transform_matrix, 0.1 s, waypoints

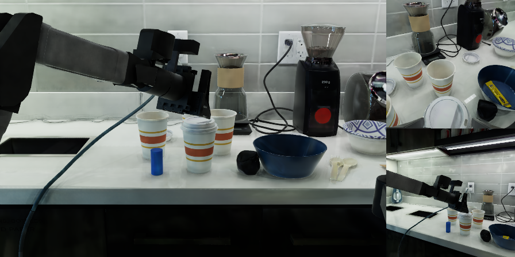R 596 9 150, 94 1 -34, 1 -100 0, 73. Camera -123 -501 374, 78 56 -28, 58 -81 0
matrix: 0.340 0.010 0.941 0.596 0.005 -1.000 0.009 0.009 0.941 0.002 -0.340 0.150; gripper: 0.073

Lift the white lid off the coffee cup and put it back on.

matrix: 0.365 0.007 0.931 0.594 0.007 -1.000 0.005 0.011 0.931 0.004 -0.365 0.144
